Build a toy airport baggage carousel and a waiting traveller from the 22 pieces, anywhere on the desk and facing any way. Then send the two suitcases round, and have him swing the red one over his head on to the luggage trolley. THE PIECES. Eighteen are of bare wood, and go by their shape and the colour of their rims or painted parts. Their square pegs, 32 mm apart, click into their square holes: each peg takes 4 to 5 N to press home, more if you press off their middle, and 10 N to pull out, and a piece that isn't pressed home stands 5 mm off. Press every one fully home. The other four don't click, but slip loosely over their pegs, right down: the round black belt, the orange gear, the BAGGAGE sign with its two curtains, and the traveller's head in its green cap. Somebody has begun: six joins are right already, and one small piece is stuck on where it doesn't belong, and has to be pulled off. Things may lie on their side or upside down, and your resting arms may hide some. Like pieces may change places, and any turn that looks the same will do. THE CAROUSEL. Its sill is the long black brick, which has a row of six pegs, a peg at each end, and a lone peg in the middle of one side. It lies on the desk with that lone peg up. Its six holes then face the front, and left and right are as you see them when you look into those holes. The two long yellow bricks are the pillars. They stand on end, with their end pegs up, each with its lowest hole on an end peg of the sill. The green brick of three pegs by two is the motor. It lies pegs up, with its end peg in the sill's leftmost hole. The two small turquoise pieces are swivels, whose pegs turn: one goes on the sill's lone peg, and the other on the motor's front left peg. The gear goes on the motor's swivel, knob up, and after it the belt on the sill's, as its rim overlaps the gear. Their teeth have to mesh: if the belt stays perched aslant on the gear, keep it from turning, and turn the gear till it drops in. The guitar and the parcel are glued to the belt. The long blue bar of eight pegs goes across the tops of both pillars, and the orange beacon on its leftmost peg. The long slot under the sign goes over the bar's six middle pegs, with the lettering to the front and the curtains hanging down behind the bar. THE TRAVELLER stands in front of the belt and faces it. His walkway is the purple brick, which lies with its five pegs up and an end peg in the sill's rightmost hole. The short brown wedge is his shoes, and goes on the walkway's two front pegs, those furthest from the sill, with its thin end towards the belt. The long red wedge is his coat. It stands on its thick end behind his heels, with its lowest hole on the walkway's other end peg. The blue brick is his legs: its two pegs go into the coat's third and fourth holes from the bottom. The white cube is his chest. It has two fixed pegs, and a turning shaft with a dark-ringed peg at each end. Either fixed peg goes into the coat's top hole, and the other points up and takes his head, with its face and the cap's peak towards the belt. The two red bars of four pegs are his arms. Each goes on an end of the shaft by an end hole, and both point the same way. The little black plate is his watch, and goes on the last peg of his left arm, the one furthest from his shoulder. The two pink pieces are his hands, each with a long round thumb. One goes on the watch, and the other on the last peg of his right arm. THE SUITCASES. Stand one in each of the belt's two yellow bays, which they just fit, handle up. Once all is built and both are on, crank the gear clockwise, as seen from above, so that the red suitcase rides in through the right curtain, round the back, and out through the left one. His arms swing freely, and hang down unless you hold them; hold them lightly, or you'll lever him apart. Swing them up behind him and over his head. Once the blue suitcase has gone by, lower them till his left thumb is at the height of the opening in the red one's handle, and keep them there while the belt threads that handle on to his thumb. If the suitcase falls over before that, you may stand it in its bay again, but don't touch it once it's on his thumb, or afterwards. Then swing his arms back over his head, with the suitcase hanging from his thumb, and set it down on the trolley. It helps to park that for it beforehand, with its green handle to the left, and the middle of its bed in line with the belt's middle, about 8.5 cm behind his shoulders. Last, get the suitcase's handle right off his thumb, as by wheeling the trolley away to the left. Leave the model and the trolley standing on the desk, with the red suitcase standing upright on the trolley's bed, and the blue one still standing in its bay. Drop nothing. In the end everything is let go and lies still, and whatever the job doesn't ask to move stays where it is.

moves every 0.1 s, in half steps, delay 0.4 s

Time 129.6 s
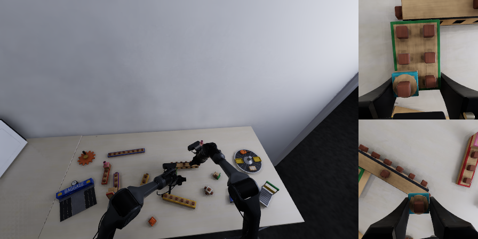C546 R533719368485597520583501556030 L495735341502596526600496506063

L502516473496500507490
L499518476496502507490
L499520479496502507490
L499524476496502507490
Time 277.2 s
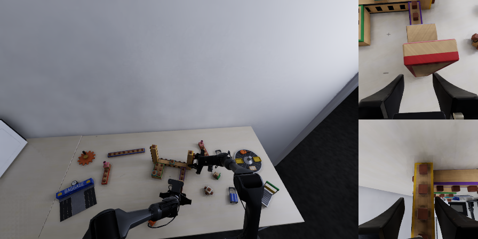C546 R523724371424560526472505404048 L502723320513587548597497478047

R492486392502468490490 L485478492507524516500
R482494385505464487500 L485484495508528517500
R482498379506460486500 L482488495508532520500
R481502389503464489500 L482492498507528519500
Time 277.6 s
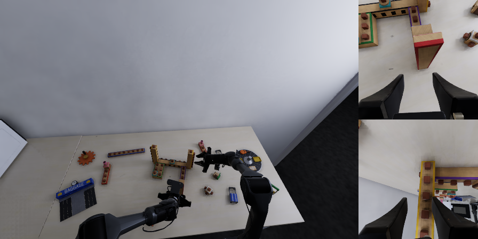C546 R533716368427561530471513405029 L501714316514586549596501471047

R483502392507462487500 L480490497508530523500
R485502391510460485500 L477490497509534524500
R483500392516456482500 L476488495510538529500
R485500396517454484500 L475488496510542529500
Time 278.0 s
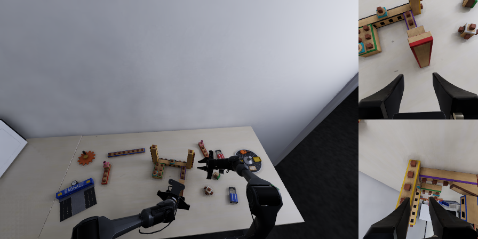C546 R535713357429565527485523404029 L500711315515585550590509457047

R484500405517452484500 L476488498513542529500
R483502409517452484500 L476488498513542529500
R483502412517450484500 L476488498513542529500
R481502413516450485500 L476488501513542532500
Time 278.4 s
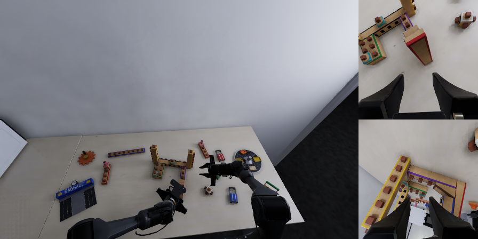C546 R536710347431568526501537407029 L498708314515585551579521442047

R484502416516450485500 L476488501513542532500
R483502417516450485500 L476490501513542532500
R483502417516450485500 L475490499515542530500
R483504417515450486500 L473490501515542530500
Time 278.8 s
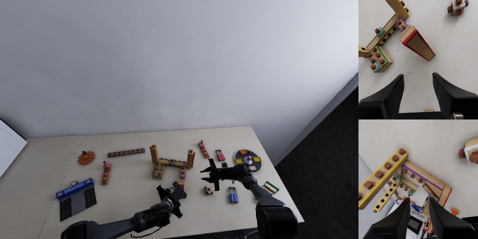C546 R537707341434571526522551417029 L495705313515584553561534428047

R484504419513450485500 L476490501513542532500
R485504420513448485500 L477490502513542532500
R485504423515448483500 L477492502513540532500
R487506425515448483500 L476492501513540532500
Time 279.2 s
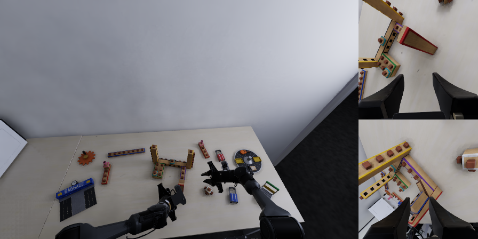C546 R538705336436572526541561432029 L492703312515583554538546420047

R488508426513450482500 L476492501515540533500
R489508428512450483500 L479494501515540533500
R491508429512450483500 L480494502515540533500
R492508428513450482500 L480494502513540532500
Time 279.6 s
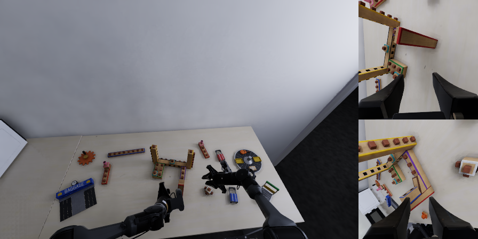C546 R538702332438574526558566452029 L490701312515582556513554417047

R494510429512450481500 L480496502513540532500
R495512431512450481500 L480496502513540534500
R496516435511450479500 L483498502513540534500
R498518436512450478500 L484498504513540534500
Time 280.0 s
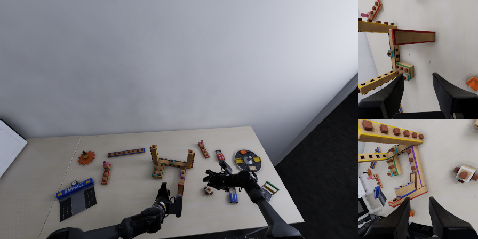C546 R539699328440576527571565474029 L488699311515580558487560421047

R499520438512452478500 L484498504513540534500
R502520438512452478500 L486500505513540534500
R502524441511452476500 L487500504513540534500
R503526445509452475500 L490502504512538533500
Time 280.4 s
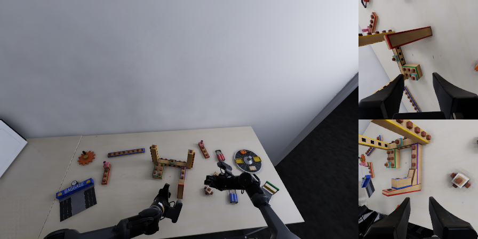C546 R541697325443578527581559499029 L487698311516579559461560430047

R506528448509454475500 L493504504512538533500
R509530451511454473500 L494506505512540533500
R508536456509454472500 L498508507513540534500
R510540461508454471500 L501508507512540536500
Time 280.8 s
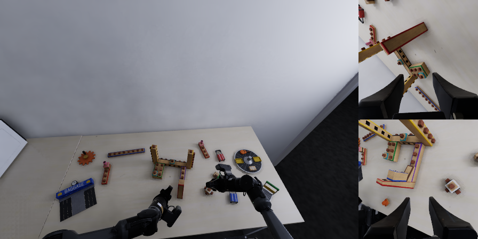C546 R543697323447580529585548522029 L486697311516578560439556444047

R515548472507456469500 L507512507512540536500
R518554481508456468500 L510516507509540536500
R521570494505458465500 L520518509510540534500
R523586503504458463500 L527520511509542533500
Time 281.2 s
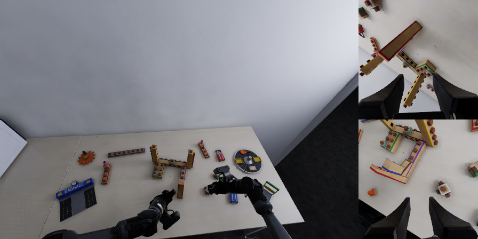C546 R545698322452583529584533544029 L487697311516578561421547461047

R522592506500462465500 L535524511508542531500
R520592503498462466500 L539528512508542531500
R510586496494468473500 L542532513508542531500
R502582490494472479500 L542534513508542531500
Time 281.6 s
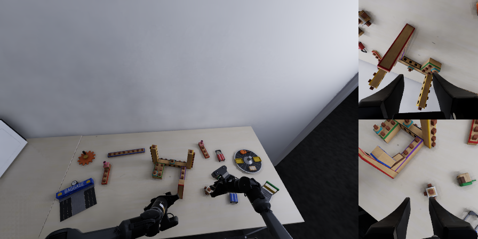C546 R549704326461587531578513561029 L488700311514578561408533479047

R492572480489480486500 L539534512506540530500
R487564474488486490500 L534532512506538527500
R484550468486488494500 L524522511505528520500
R485538464486490497500 L518522513505522514500
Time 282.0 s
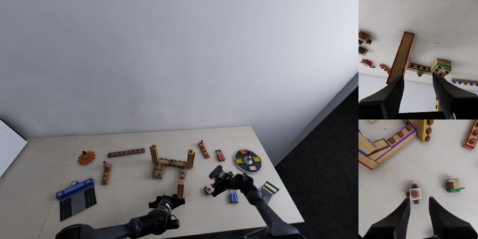C546 R553714332469590532570499571029 L495705312514579559402518500047

R486530461484490498500 L514520515504516513500
R486528459484490498500 L511522517504514510500
R486528459484492498500 L508518517503512509500
R487528460484492498500 L505516517503508506500
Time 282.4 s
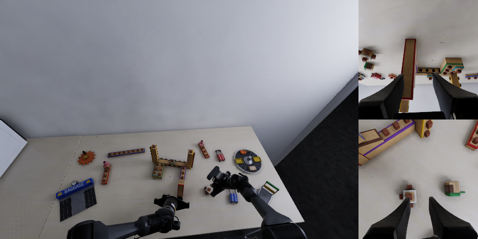C546 R553719334472590532568496573029 L499709313514580558401506515047

R487528460483492500500 L502518520503506506500
R487528460483492500500 L501518521503504503500
R486528459484490498500 L501518521
R486526459483490497500 L500512517
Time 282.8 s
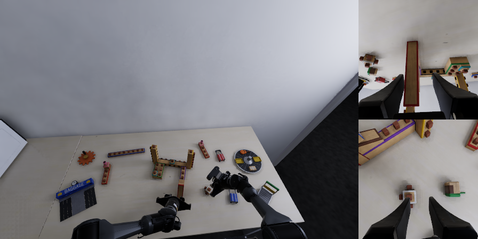C546 R553719334472590532568495573029 L501712313515580558402503521047

R486526459483492497500 L497510514
R488526459483492497500 L494508511
R488526459484490498500 L494508511
R490526460484490498500 L494508511
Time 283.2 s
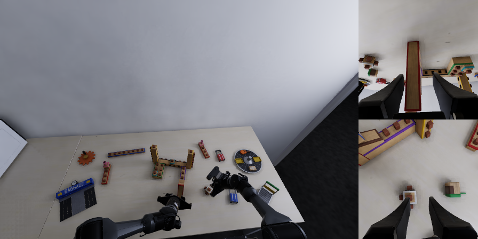C546 R553719334471590532568496573029 L502714315516580558402503522047

R488526459483490497500 L494508511
R488526459483492497500 L494508511
R488526459483492497500 L494508511
R488526459483490497500 L494506508
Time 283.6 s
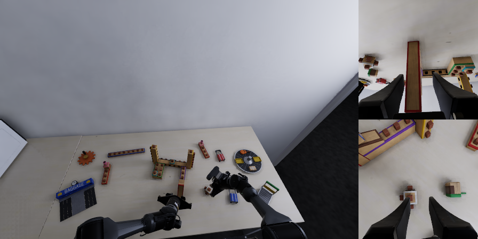C546 R553719334471590532568496573029 L502714315516580558402503522047

R488526459484490498500 L496504504
R488526459484490498500 L497504500
R488526459483490497500 L497504500
R488526459483492497500 L497504500
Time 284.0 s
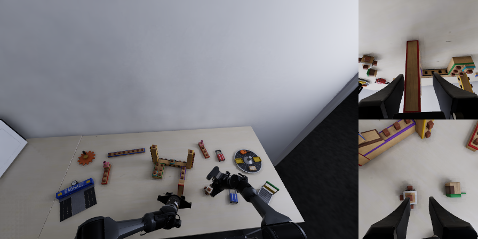C546 R553719334471590532568496573029 L501714316515580558402503522047

R488526459483492497500 L496502498
R488526459483490497500 L496502498
R488526459484490498500 L496502498
R488526459484490498500 L496504498
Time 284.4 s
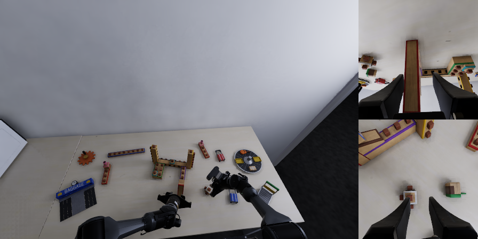C546 R553719334471590532568496573029 L501714317515580558402503522047

R488526459483490497500 L496502498
R488526459483492497500
R488526459483492497500
R488526459483492497500
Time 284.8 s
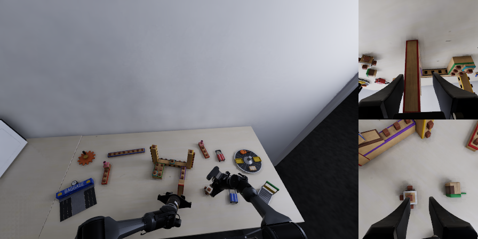C546 R553719334471590532568496573029 L501714317515580558402503522047

R488526459484490498500
R490526460484490498500
R488526459483490497500
R488526459483492497500
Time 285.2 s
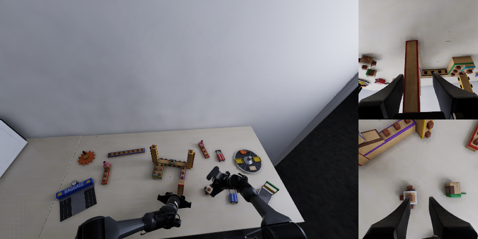C546 R553719334471590532569496573029 L501715317515580558402503522047

R488526459483492497500
R479552454479488498500 L515514519500494500500
R472578450475486496500 L529528536500490500500
R468590445475486496500 L537534545501488499500
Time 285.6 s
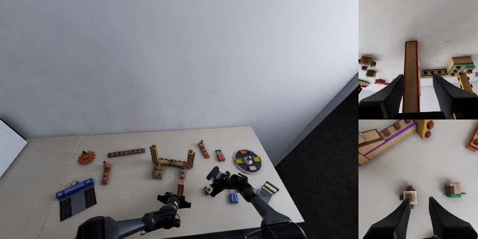C546 R553719334471590532568496573029 L501715316515580558403502522047

R468588445475486496500 L538532546503486497500
R472570450479488498500 L531522536503490497500
R477556453480490497500 L525514526502492496500
R482540454482490498500 L516504517502494496500
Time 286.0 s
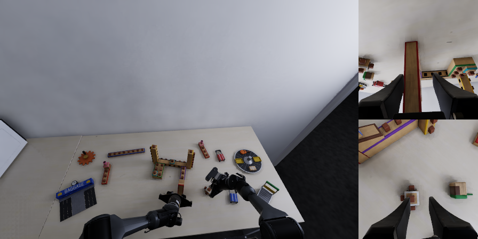C546 R551725332471592528567499574029 L503719320511580558402500519047

R484530454483490500500 L512500510
R486524453483490500500 L510498507
R486524453484490498500 L507496504
R486524453484490498500 L507496504
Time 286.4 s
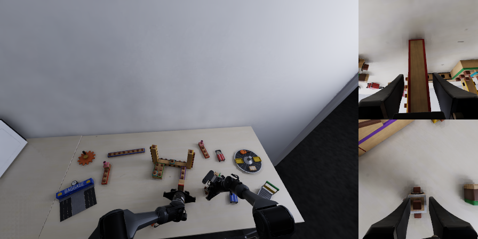C546 R549732332472593525566500575029 L507723324509580559401501515047

R487524454484490498500 L507496504
R487524454484490498471 L505496506501498499471
R489524453483490500471 L505496506501498499471
R489522453483490500486 L507496504501498499484
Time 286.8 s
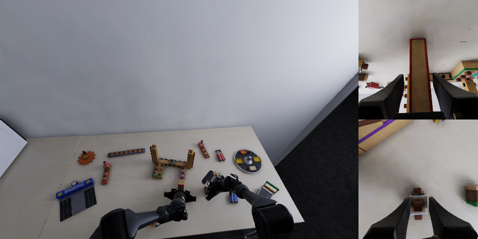C546 R549732332471593525566500575029 L507723325510580560401501515047

R486522453483490500488 L507496504500500497488
R486522453483492500488 L507496504500500497488
R487524452483492500488 L507496504500500497488
R487512452483492500490 L507496504
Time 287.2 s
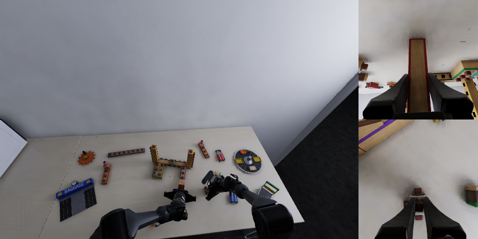C546 R548732332471593525566500575013 L507723325509580560401501514031

R487500452482490498490 L507496504
R479480457483488500490 L505496506
R470462462483484500490 L505496506
R453456473486476500490 L504496504
R440458480484468498490 L504496504
R441468478484468498490 L504496504
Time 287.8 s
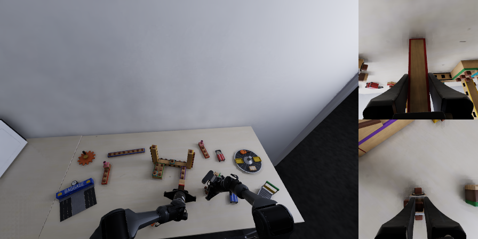C546 R548730332471593525567501575013 L507723325509580560401501514031

R438472476483468497490 L504496504
R434478474482468495490 L504496504
R436480473480466494490 L504496504
R436478470482466492490 L504498504
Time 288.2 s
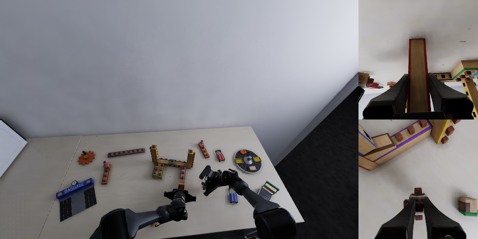C546 R541720336467591524559500581013 L507723325509580560401501514031

R433478467483464491490 L503498503
R436480464482466490490 L503498503
R436478461483466488490 L503498503
R436478459483466488490 L503498503
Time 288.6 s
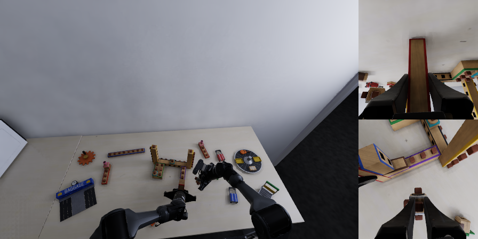C546 R531712340463591519547501588013 L507723325509580559401501514031

R442482456485466487490 L503498503
R448486453485468484490 L503498503
R456494451485472484490
R466500449485476484490
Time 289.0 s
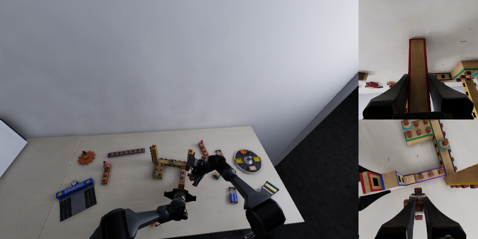C546 R519703341461591513533501594013 L507723325509580559401501514031

R475506453485480484490
R482516451488484484490
R487526452488486484490
R490532452488486484490
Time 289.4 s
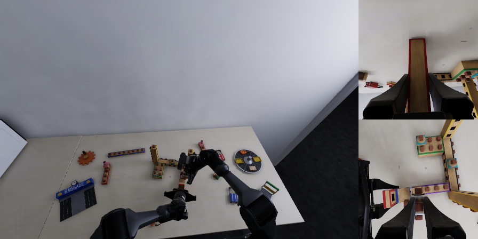C546 R510697340460591508521501598013 L507723325509580559401502514031

R493532455488488484490
R497534453488490487490
R501538455488492487490
R503540456488492487490
